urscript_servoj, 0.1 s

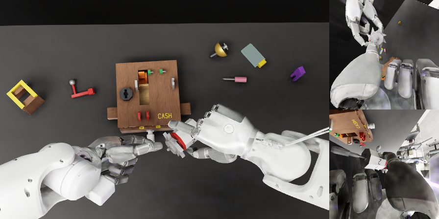R joints 97 -61 -29 115 -108 -23 -2, 380 -63 220, 17 52 -84, -79 -43 -43, 42, tips -52 -67 197, -49 -119 197, -23 -75 100, -5 -78 94, 15 -85 83. L joints 93 -51 -24 109 11 -16 -25, 366 9 187, -12 -96 -24, 21 21 -96, 75, tips -52 57 199, -52 144 198, -17 77 102, 2 78 96, 21 80 84. Camera 260 -6 1026, 23 -3 -97, -11 -99 0
servoj([1.6852, -1.0688, -0.5043, 2.0031, -1.8920, -0.3991, -0.0312]) # right
rq_move(143) # right
set_thumb([-0.052, -0.067, 0.197]) # right
set_index([-0.049, -0.119, 0.197]) # right
set_middle([-0.023, -0.075, 0.100]) # right
set_ring([-0.005, -0.078, 0.094]) # right
set_little([0.015, -0.085, 0.083]) # right
servoj([1.6219, -0.8816, -0.4203, 1.9067, 0.1845, -0.2846, -0.4439]) # left
rq_move(59) # left
set_thumb([-0.052, 0.057, 0.199]) # left
set_index([-0.052, 0.144, 0.198]) # left
set_middle([-0.017, 0.077, 0.102]) # left
set_ring([0.002, 0.078, 0.096]) # left
set_little([0.021, 0.080, 0.084]) # left

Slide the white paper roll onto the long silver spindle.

rq_move(255) # right
servoj([1.5616, -0.8488, -0.3672, 1.8406, 0.1338, -0.3586, -0.3611]) # left
rq_move(52) # left
set_thumb([-0.052, 0.058, 0.199]) # left
set_index([-0.052, 0.143, 0.198]) # left
